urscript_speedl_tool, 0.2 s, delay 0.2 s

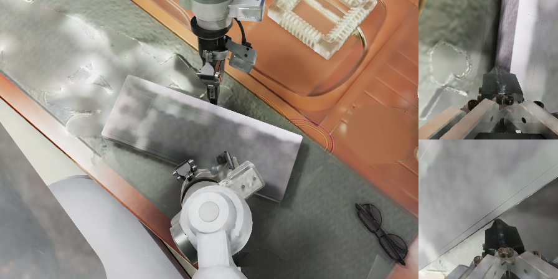R -41 936 236, -18 87 45, 55 47 -69, 0. L 10 938 372, 4 89 -45, -21 -44 -87, 0. Camera 969, 0 95 31, 100 0 0

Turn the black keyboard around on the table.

speedl(in_tool([0.025, 0.024, -0.009, -0.03, -0.18, -0.29]), a=5) # right
rq_move(255) # right
speedl(in_tool([-0.022, 0.005, -0.011, 0.06, 0.21, -0.38]), a=5) # left
rq_move(255) # left
